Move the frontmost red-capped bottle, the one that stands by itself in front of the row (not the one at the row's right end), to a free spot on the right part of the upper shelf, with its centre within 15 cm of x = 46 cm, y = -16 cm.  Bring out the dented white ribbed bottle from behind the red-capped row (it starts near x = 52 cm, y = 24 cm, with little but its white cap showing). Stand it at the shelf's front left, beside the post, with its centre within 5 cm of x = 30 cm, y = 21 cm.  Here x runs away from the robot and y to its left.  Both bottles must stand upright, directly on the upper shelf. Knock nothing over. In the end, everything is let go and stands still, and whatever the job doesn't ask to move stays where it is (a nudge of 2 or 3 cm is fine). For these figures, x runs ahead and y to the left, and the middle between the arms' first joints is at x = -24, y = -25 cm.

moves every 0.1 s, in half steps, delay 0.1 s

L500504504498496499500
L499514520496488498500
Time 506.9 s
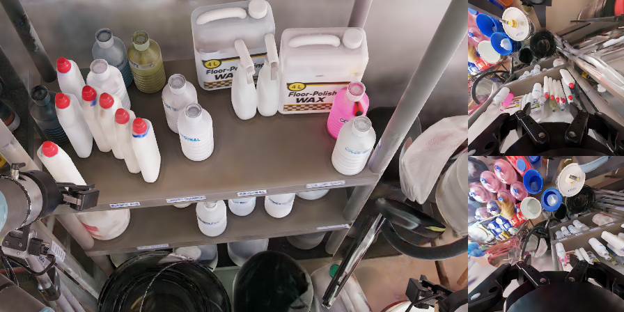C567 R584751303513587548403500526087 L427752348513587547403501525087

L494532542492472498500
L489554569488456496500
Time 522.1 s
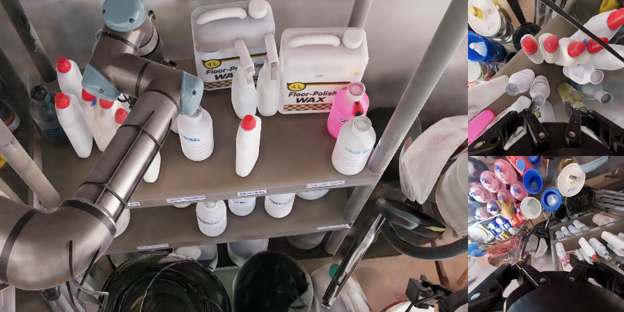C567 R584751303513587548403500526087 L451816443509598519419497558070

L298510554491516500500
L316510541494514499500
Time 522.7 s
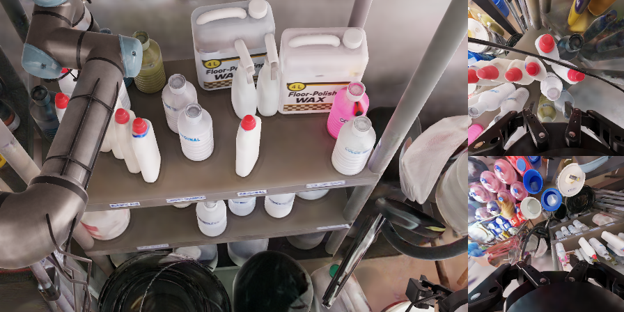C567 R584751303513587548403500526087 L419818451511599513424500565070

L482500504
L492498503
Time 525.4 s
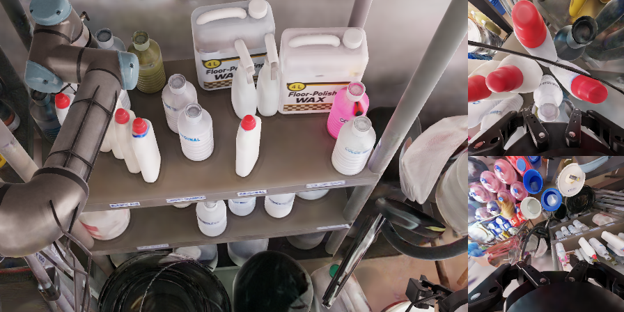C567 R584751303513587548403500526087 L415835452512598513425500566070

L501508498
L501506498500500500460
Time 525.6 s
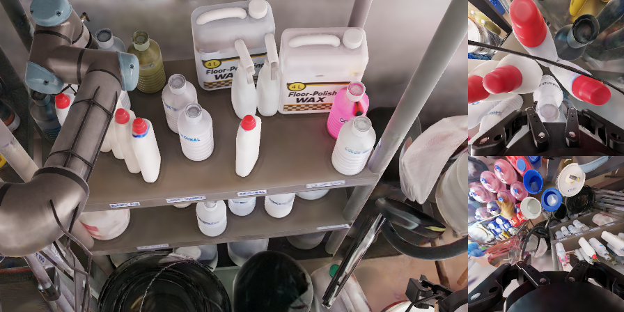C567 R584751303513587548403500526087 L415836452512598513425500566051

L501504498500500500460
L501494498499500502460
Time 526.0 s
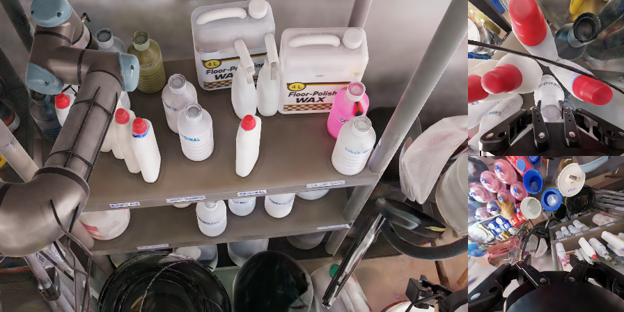C567 R584751303513587548403500526087 L416836453512598513425500566042

L500428500
L501386503
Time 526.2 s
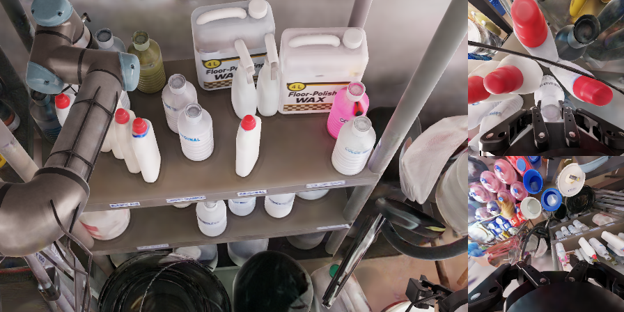C567 R584751303513587548403500526087 L416836452511599512425501566042

L502352505
L500330504
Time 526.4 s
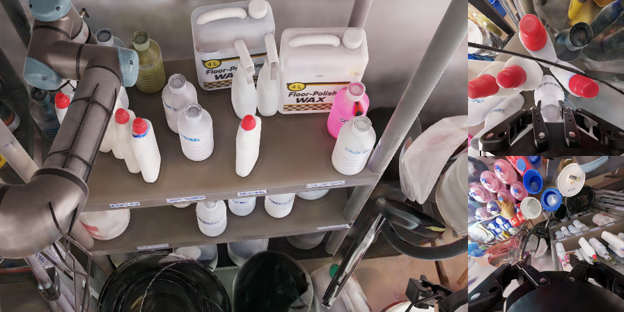C567 R584751303513587548403500526087 L415830452511599512425500566042

L501316503
L501354503
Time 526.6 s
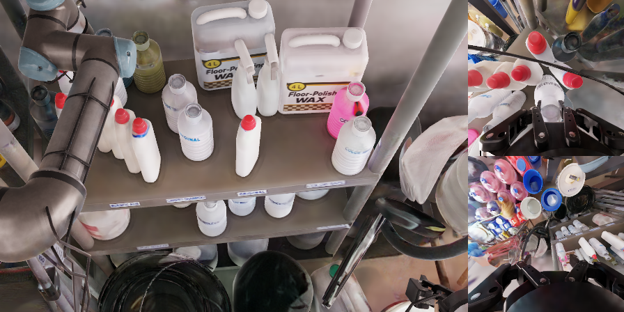C567 R584751303513587548403500526087 L416821452511599512425500566042

L499350502
L500346500
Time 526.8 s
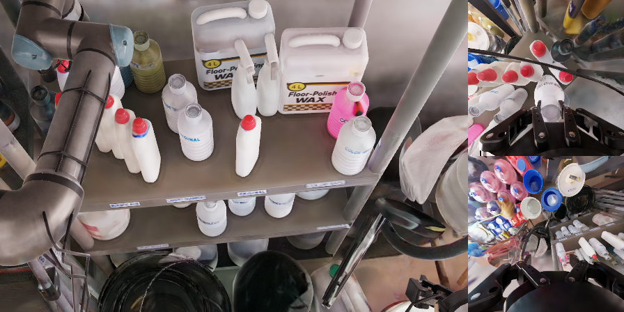C567 R584751303513587548403500526087 L416812453511599512425500566042

L500332500
L500318500
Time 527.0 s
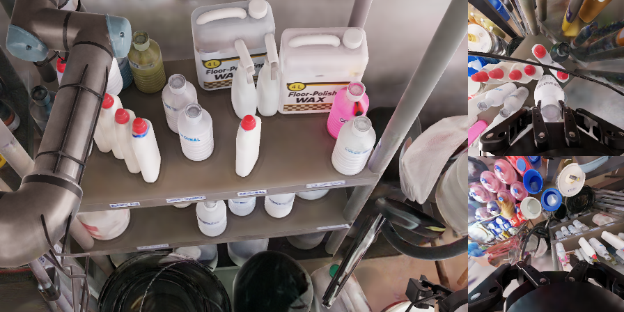C567 R584751303513587548403500526087 L416804453511599512425500566042

L500354500
L499350497
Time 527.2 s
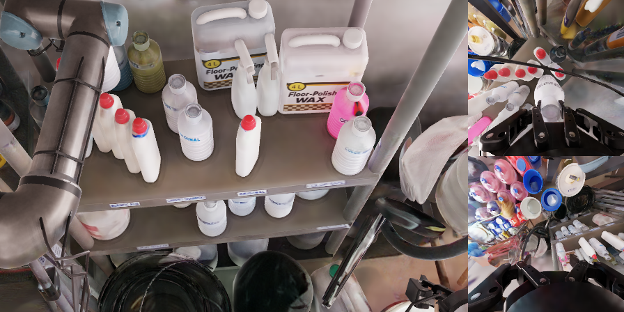C567 R584751303513587548403500526087 L416794453511599512425500566042

L500348496
L498346474500492500490
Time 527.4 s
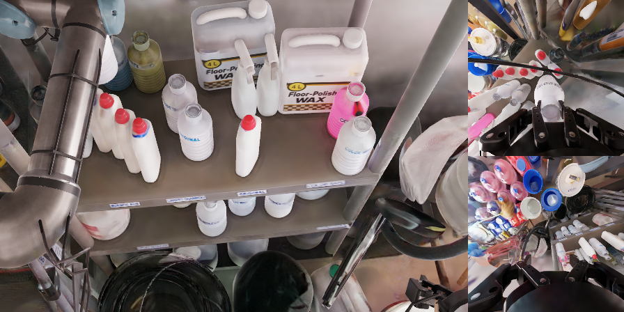C567 R584751303513587548403500526087 L416785453511599512425500566042

L496340452500484500490
L492362433500476500490
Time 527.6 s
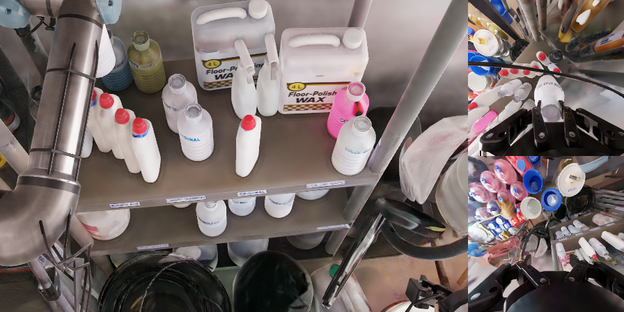C567 R584751303513587548403500526087 L416777452511599512424500566042

L493380419501472498490
L492412433503476499490
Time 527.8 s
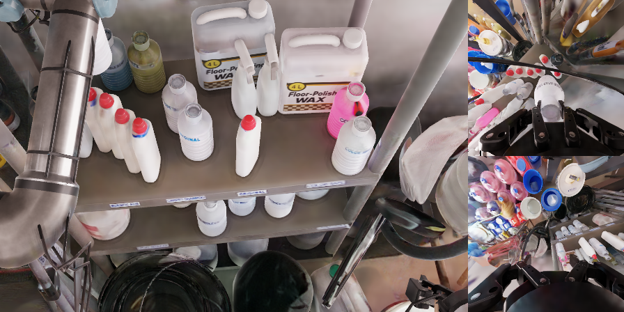C567 R584751303513587548403500526087 L415769449511599512422501562042

L496444452503484499490
L497468471502490501490
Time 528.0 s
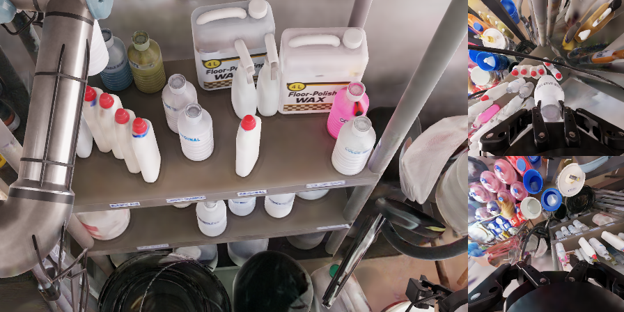C567 R584751303513587548403500526087 L415763444510599513418501558042

L498480486
L499486493
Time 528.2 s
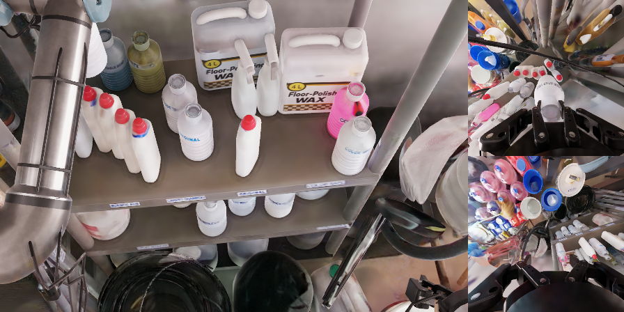C567 R584751303513587548403500526087 L415761443510599514417501556042

L500488496
L499490497
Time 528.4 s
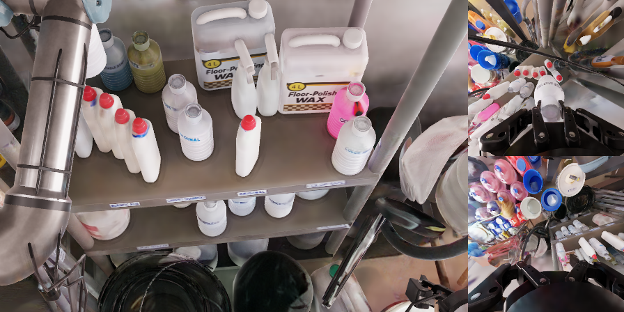C567 R584751303513587548403500526087 L414761442509599514417500555042

L501494498
L500496500
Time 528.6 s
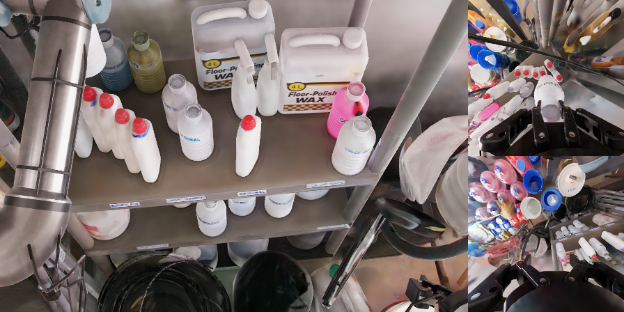C567 R584751303513587548403500526087 L414760442509599514416500555042

hold
hold
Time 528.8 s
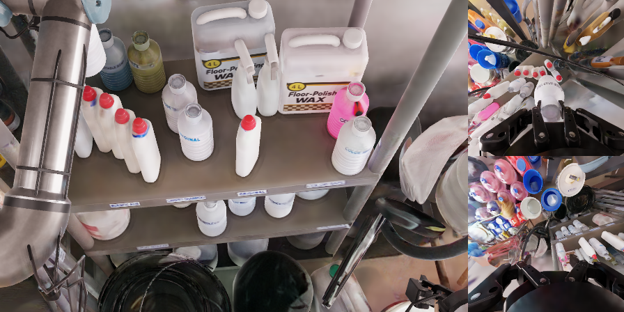C567 R584751303513587548403500526087 L414759441509599514416500555042

hold
hold
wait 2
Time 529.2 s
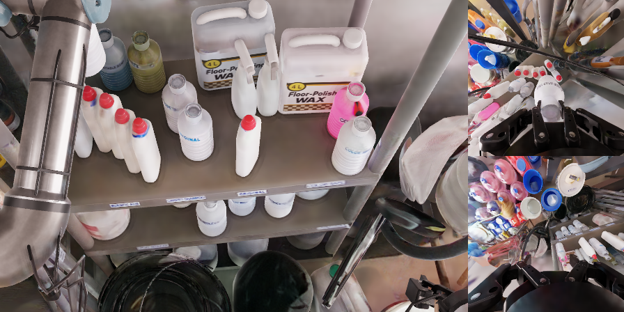C567 R584751303513587548403500526087 L414759441509599515416500555042

L500504500
hold
hold
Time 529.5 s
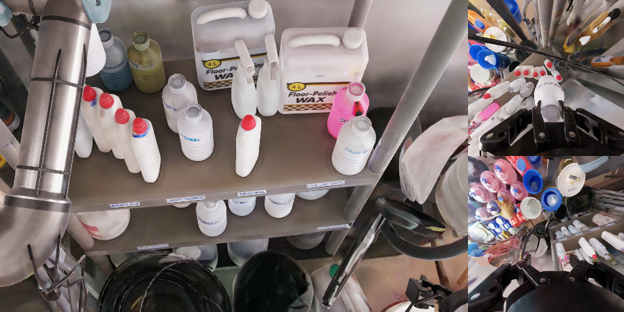C567 R584751303513587548403500526087 L414760442509599514416500555042

hold
L499502493
L498498478500494500490
L496496455500488500490
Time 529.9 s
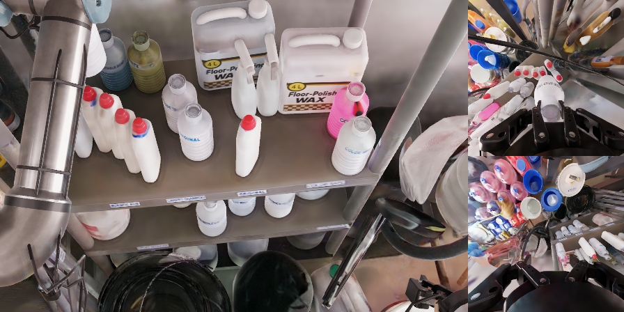C567 R584751303513587548403500526087 L414760441509599514416500555042

L495494427500478500490
L492498399500472500490
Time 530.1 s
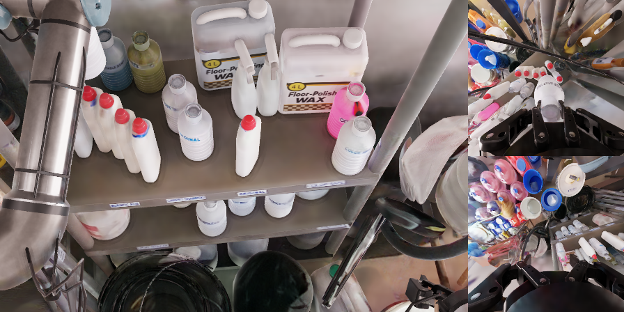C567 R584751303513587548403500526087 L414760439509599514415500553042

L491506371500464500490
L486518346500460500490
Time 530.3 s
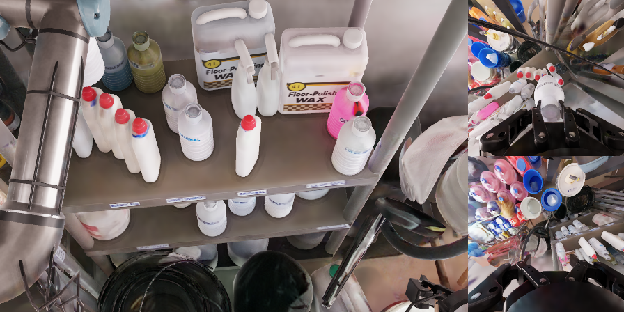C567 R584751303513587548403500526087 L414760434508599515413500549042

L484530329500458500490
L479542320500456500490
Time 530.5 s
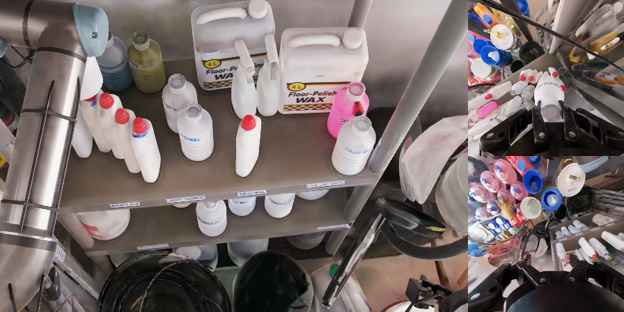C567 R584751303513587548403500526087 L413761425507599515409500541042

L477552321500458500490
L477558332502462501490
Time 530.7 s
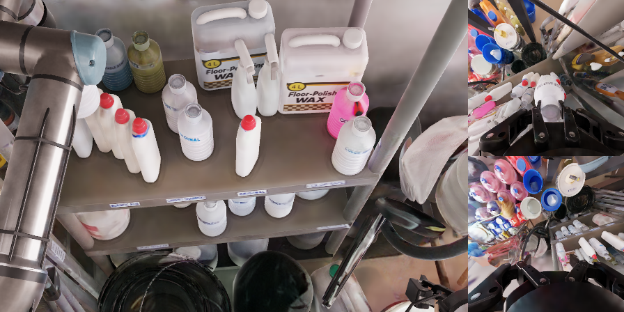C567 R584751303513587548403500526087 L412763415506599516406500533042

L479556356502468501490
L483544390502476501490
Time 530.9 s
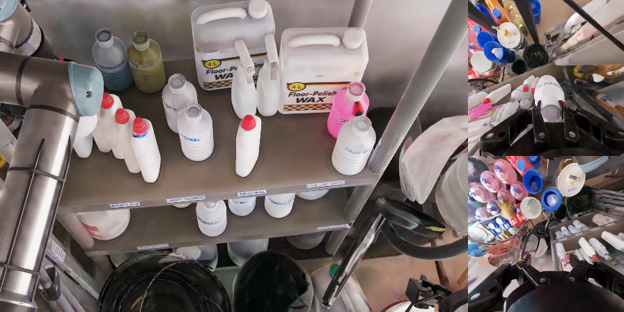C567 R584751303513587548403500526087 L411766404504599516403500525042

L488530428502484501490
L493518458500490500490
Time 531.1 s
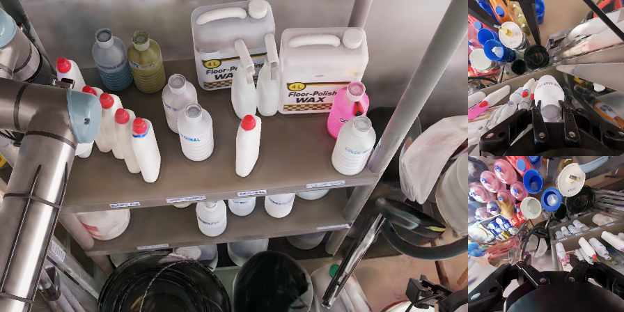C567 R584751303513587548403500526087 L410769397503599516402500520042

L496508478
L498502490
